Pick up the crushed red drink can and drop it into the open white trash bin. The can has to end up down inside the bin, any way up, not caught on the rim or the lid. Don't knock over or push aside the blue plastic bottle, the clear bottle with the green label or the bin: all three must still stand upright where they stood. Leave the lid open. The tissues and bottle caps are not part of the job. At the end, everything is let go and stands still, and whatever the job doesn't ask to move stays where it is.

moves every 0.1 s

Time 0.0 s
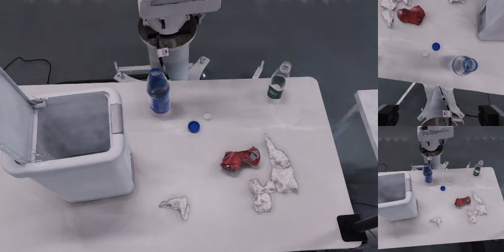C563 R497659404500600497401500483079e477581521

R505504494
R509508489500499500500
R520519475500494500500
R531531463501488501500
R542544449503476501500
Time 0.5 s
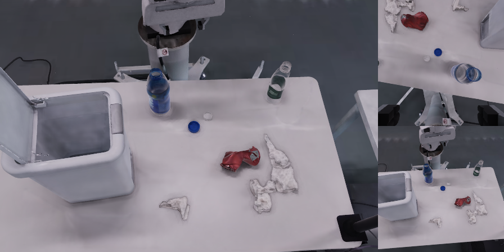C563 R501661399500600493403499477078e478579515

R549552439505467502500
R550555434506458503500
R549555433506453503500
R546553435506450503500
R543550437505450503500
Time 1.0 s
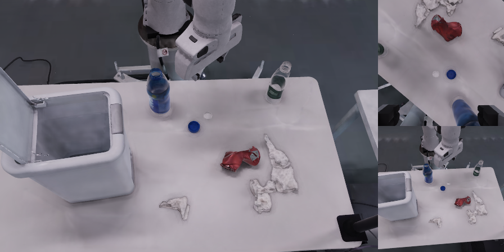C563 R518678379501600496430498429078e485574483

R541548439504450503500
R541547440503449502500
R542549439502449502500
R544552437502450502500
R545554438502457501500
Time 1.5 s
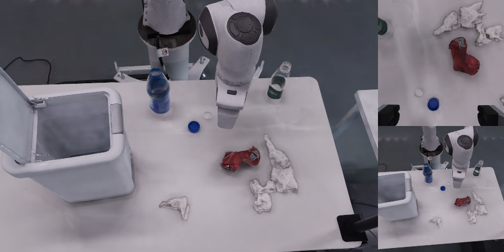C563 R530691361501600499481499402078e493579458

R544556440502463501500
R538552448501474502500
R531548455500482502500
R522539466500489501500
R515531476500493501500
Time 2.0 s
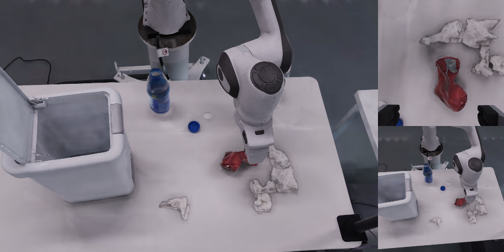C563 R543708344501600500514500401078e502593437

R509520484500496501500
R505512490500497501500
R504507493
R503506495
R502506496
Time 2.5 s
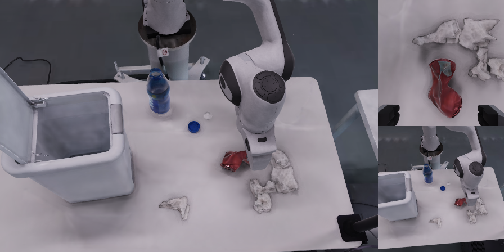C563 R544710342501600500516500401078e503596434

R502507497
R502507498
R502506498
R501504498
hold
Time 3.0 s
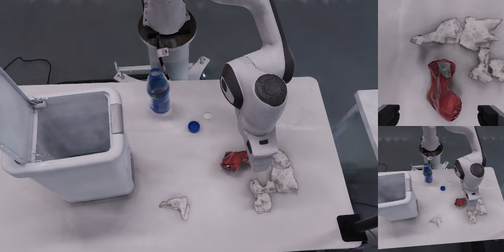C563 R545712341500600501518501402078e503598432

hold
R499498500
R499498501
R499498502
R498498502
R498498502
R498498502
R498498502
R498498502
R500506501
R501513501
R502527501
R502540500499499500500
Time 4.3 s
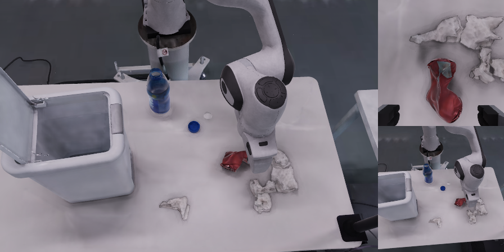C563 R544714341499600501518502402078e504599431

R503547499
R504549498
R504542498
R504534497
R504524495
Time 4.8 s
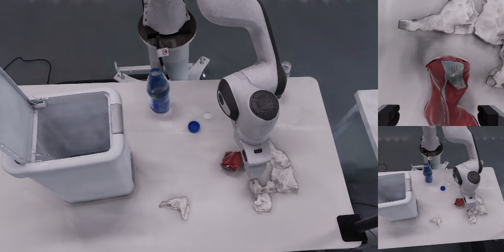C563 R544728343499600502519502402078e505605426

R504517493
R504511493498501499494
R504508493498501499494
R504507493498501499489
R504506494498501499489
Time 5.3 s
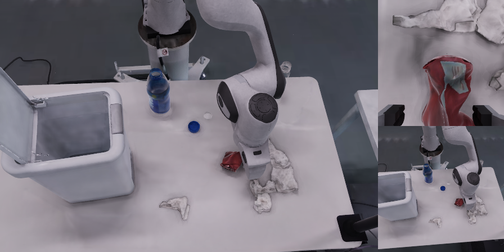C563 R544731343499600502519502402059e506607425

R504506494498501499494
R503506495498501499489
R502506496499501499489
R501504498499501500489
R501501499499501500489
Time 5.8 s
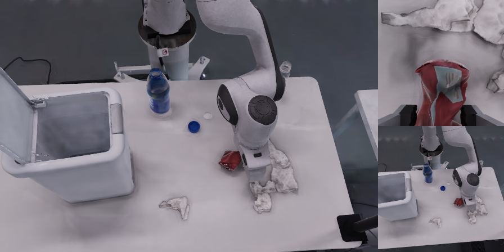C563 R545733341500600500519500402038e506608424

R500499500500501500489
R500498501500501500489
R499499502500500500494
R499499502500500500494
R499499502500500500494
R499499502500500500504
R499499502
R499499502
R499499502
R499499502
R499499502
R499499502
R499499502
R499499502
hold
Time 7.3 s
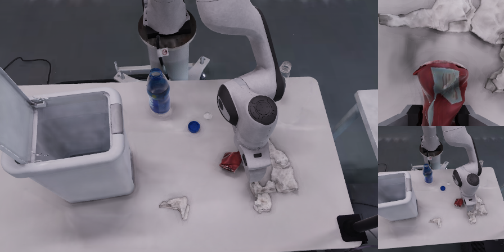C563 R545733341500600500518500402032e506608424

hold
hold
R499490501
R498481501
R492461500
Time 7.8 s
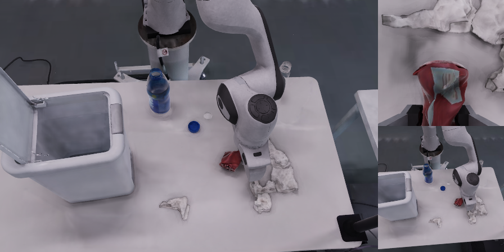C563 R545732341500600500518500402032e506608424

R485442499
R473425499
R464415499
R457413501
R454415502
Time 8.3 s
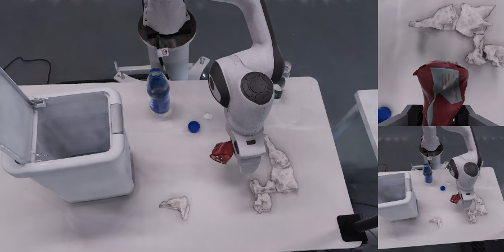C563 R536709339499600498517498401031e500595433

R454419504503499499500
R455422504503499498500
R456423503503500497500
R456424502502500497500
R455424501502500497500
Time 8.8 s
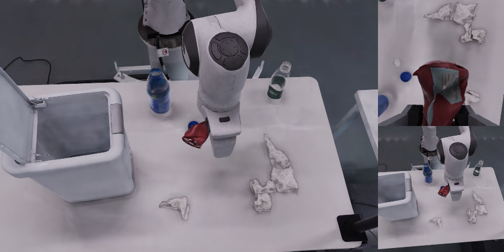C563 R515678339497600498515499401031e490583448

R454424500502500497500
R453425498503499497500
R452426496503499496500
R448431493502499496500
R444435492502499496500
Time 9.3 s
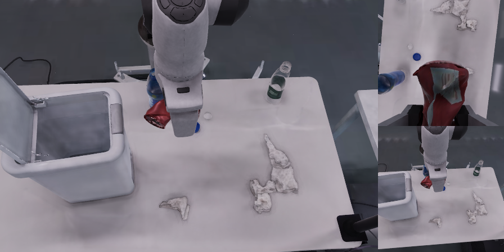C563 R494652339496600499513499401031e485579457

R436448490502499496500
R431458489502499496500
R426476488502499496500
R423490486502498495500
R427503485502498495500
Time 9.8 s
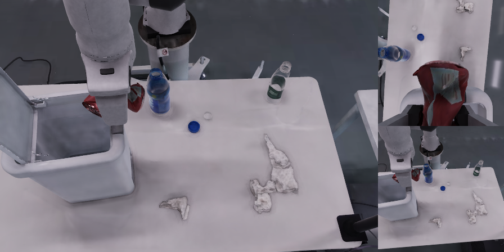C563 R464640338496600498511499401031e480578458

R431511482503497496500
R443513480502497496500
R453512479502497496500
R468508480501497496500
R477504481500497496500
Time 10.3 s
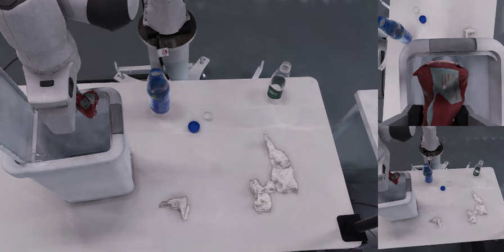C563 R442645337497600501511501401031e475581452

R489500483500497496500
R496498485500498496500
R501496487500498496500
R502496489500497496500
R502497490500497496500
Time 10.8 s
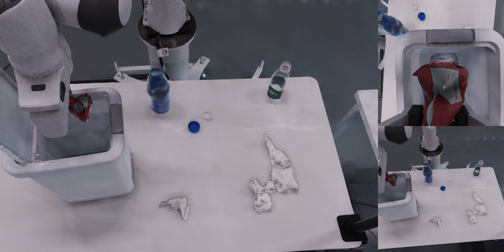C563 R439646336497600500512501401031e475582450

R502497490500497496500
R501497491500498497500
R499496492
R499496494
R499496497
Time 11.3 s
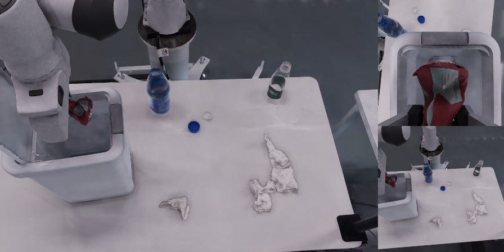C563 R440646333500600500514500401030e474584448

R500497500
R500499502
R501500502
R501500502
R501500502
R501500502
R501500502
R501500502
R501500502
R501500502
R501500502500500500540
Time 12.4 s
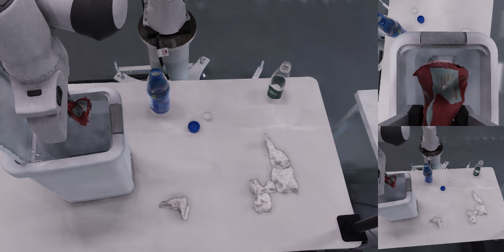C563 R440645333500600500514500401030e474584447

R501500502500500500540
R501500502500500500537
R501500502500500500515
R501499502
R500499502
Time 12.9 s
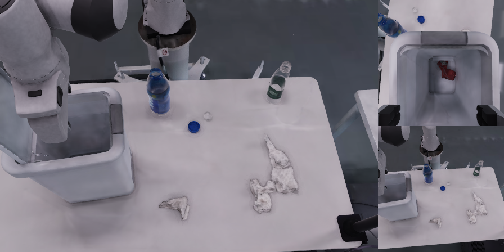C563 R440645333500600500514500401076e474584447

R500498502
R500498501
R501492502
R501487502
R505474505
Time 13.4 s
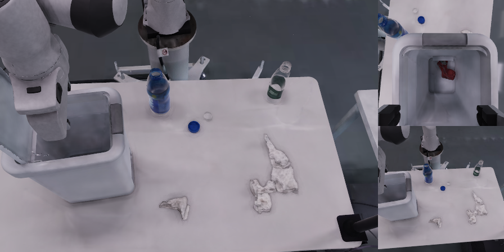C563 R440644333500600500514500401076e474583448

R508462508
R511457508
R513457508
R512467505
R510478502
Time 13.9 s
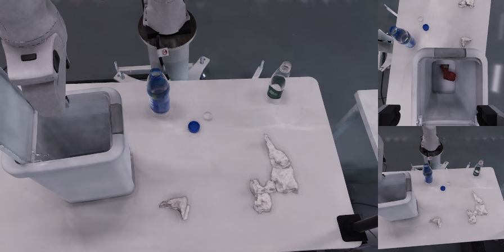C563 R443629338501600499515499401076e475581454

R506489499
R504496496
R502499495
R501500495501502502500
R501500495
R501500495
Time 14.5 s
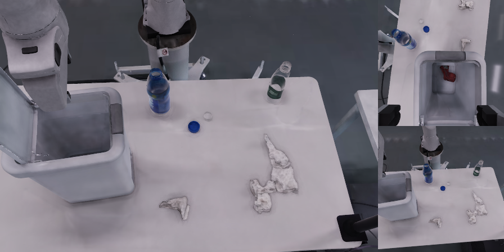C563 R444628338501600499515499401076e476580455

R501500495
R500500495
R498500496
R496501496
R496502496
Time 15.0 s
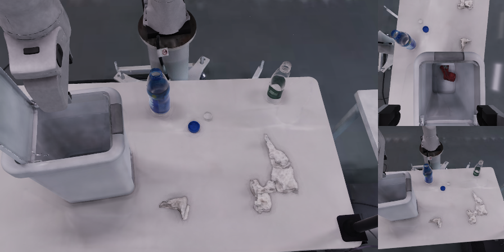C563 R445627338500600500514500401076e476580454

R498502497
R499501498
R499500500
hold
R500499502
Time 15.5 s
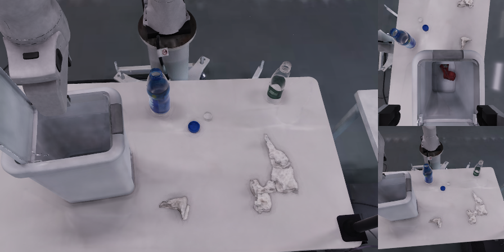C563 R444628337499600500514500401076e476581453

hold
hold
hold
hold
hold
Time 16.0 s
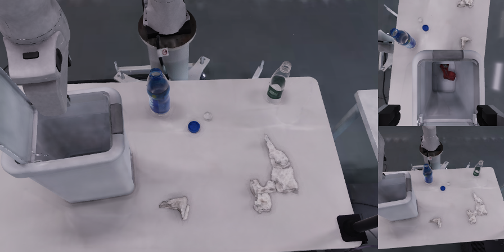C563 R444628337499600500514500401076e476581453

hold
hold
hold
hold
hold
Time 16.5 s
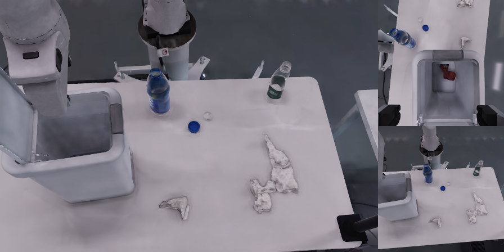C563 R444628337499600500514500401076e476581453

done
